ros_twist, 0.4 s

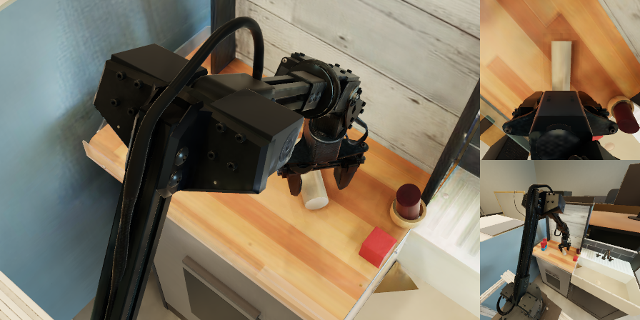R 354 37 53, -1 0 -100, 76 -65 -1, 48. Camera 9 -132 657, 43 35 -83, 64 -77 0

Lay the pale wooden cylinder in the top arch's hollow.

twist: {linear: {x: 0.000, y: -0.004, z: -0.025}, angular: {x: 0.00, y: 0.00, z: 0.00}}
gripper: {position: 0.048}
